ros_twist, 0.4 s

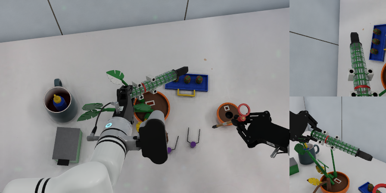R 328 -217 209, 59 64 -50, 73 -68 0, 5. L 413 24 225, 75 -21 -63, -65 -6 -76, 25. Camera 102 23 1030, 35 -4 -94, -11 -99 0

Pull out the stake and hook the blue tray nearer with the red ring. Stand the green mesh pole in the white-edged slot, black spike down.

right_twist: {linear: {x: 0.000, y: 0.000, z: 0.000}, angular: {x: 0.00, y: 0.00, z: 0.00}}
right_gripper: {position: 0.000}
left_twist: {linear: {x: 0.006, y: -0.025, z: 0.026}, angular: {x: 0.59, y: -0.12, z: -0.33}}
left_gripper: {position: 0.000}
